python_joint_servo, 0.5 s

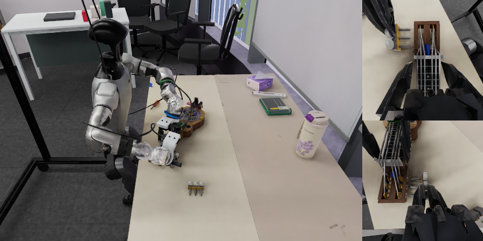R joints 0 -81 11 0 41 4 54, 242 -225 48, 32 64 -70, 89 -46 -1, 7. L joints -86 9 -77 11 -33 43 -48, 208 -132 46, -23 -44 -87, -89 46 0, 58. Camera 257 -963 768, 1 81 -59, 100 -2 0
right.servo_j([-0.002, -1.411, 0.191, 0.008, 0.711, 0.071, 0.951])
right.gripper.move(0.007)
left.servo_j([-1.507, 0.158, -1.346, 0.200, -0.584, 0.745, -0.840])
left.gripper.move(0.058)

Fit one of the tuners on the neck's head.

right.gripper.move(0.000)
left.servo_j([-1.498, 0.159, -1.347, 0.196, -0.580, 0.745, -0.838])
left.gripper.move(0.055)
